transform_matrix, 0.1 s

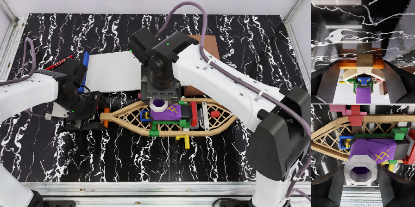R 301 -30 121, 25 2 -97, 1 -100 -2, 53. L 291 151 16, 0 -25 -97, 100 1 0, 71. Camera -10 -11 724, 45 -1 -89, 0 -100 1
right matrix: 0.968 0.008 0.251 0.301 0.002 -1.000 0.023 -0.030 0.251 -0.021 -0.968 0.121; gripper: 0.053
left matrix: -0.006 1.000 0.005 0.291 0.968 0.007 -0.252 0.151 -0.252 0.003 -0.968 0.016; gripper: 0.071

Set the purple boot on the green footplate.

right matrix: 0.968 0.009 0.251 0.302 0.004 -1.000 0.020 -0.030 0.251 -0.019 -0.968 0.121; gripper: 0.040
left matrix: -0.006 1.000 0.005 0.290 0.968 0.007 -0.252 0.151 -0.252 0.003 -0.968 0.016; gripper: 0.059
